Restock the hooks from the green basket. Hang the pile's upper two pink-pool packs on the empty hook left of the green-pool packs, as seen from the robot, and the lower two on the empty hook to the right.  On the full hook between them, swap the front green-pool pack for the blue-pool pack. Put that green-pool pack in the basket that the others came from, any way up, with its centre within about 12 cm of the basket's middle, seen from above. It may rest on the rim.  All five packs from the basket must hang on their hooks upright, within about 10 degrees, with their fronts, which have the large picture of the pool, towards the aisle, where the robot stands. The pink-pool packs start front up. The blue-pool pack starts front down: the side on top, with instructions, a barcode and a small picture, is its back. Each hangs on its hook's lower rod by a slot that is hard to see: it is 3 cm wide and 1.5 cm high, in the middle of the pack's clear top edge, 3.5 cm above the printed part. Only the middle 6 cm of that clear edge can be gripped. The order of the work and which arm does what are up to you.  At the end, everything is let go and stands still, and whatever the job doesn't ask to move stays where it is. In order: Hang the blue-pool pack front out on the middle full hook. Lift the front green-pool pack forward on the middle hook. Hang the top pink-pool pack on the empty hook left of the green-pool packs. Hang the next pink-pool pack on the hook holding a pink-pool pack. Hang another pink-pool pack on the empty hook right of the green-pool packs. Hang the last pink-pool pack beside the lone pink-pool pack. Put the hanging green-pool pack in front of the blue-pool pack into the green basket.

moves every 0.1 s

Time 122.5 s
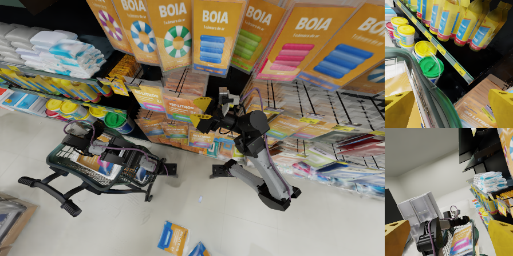C565 R500586307407474525514538592084 L345668336448537577571468563082

L441543444481477477505
L445544443482478477500
L453545447484480478500
L458544450485482480500
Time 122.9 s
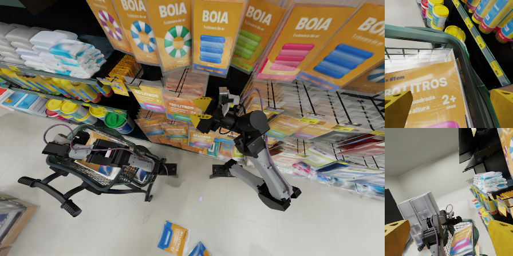C565 R500586307407474525514538592084 L322678316440559553544470584087

L467541458488485482506
L473538464489488484506
L486529477493492488500
L496520489495496491500
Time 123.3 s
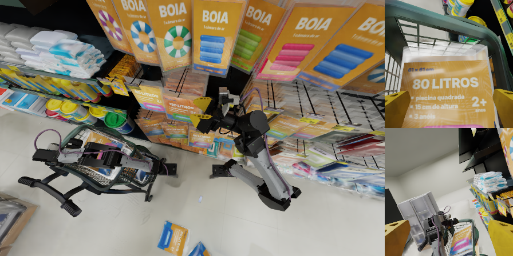C565 R500586307407474525514538592084 L312686305441570539530474592092

L503514498498499494500
L502510501499500496500
L500508502499501497500
L500508502499501497500
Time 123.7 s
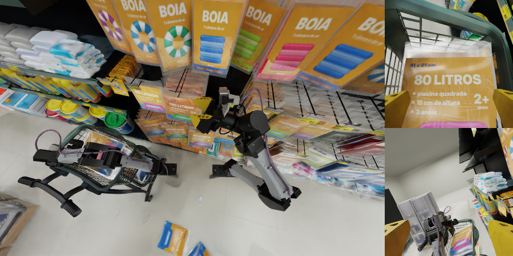C565 R500586307407474525514537592084 L313687305442572538528474592092

L500507502499501497500
L500506502
L500504501
hold
